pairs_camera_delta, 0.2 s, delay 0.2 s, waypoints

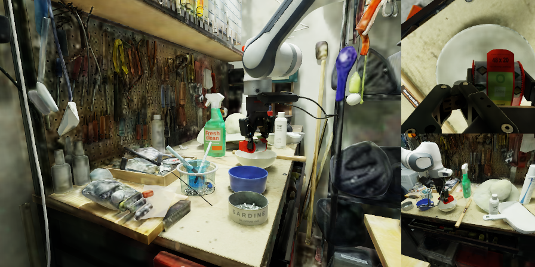R 191 39 743, 3 99 16, -87 11 -48, 56. Camera 253, -2 -98 -17

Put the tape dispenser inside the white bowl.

position x=+9 y=-7 z=-3 rotation rx=+0.6 ry=-1.3 rz=-0.1 grip=-40
